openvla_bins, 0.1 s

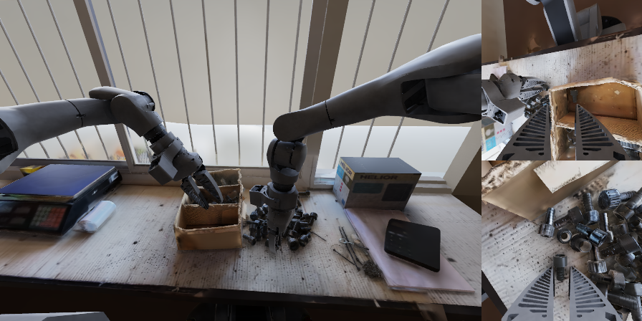R 115 279 638, 1 88 47, 55 -40 73, 28. L -87 125 596, 54 77 34, -83 43 34, 46. Base. Camera 565, -2 -88 -47

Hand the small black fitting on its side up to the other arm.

128 128 128 128 128 128 56 128 128 128 128 128 128 101 128 128 128
